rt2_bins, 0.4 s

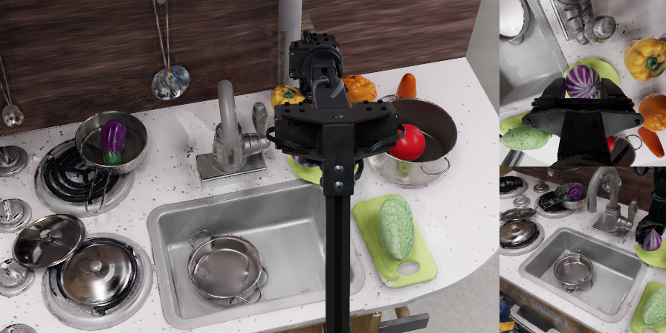R 390 -78 120, -1 1 -100, 95 -32 -1, 46. Camera -276 138 937, 61 -12 -78, -20 -98 0

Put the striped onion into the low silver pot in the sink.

0 126 129 135 128 127 130 30
